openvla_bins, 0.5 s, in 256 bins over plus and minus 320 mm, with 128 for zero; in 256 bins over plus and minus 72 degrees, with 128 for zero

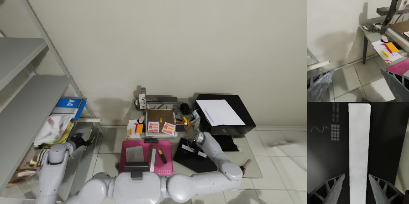R 369 432 1169, -2 63 78, 40 -71 58, 40. L -485 260 995, 26 -19 94, 93 29 -20, 83. Camera 1219, 2 -63 -78

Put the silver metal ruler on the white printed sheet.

88 129 115 129 104 97 123 128 128 128 128 128 128 255
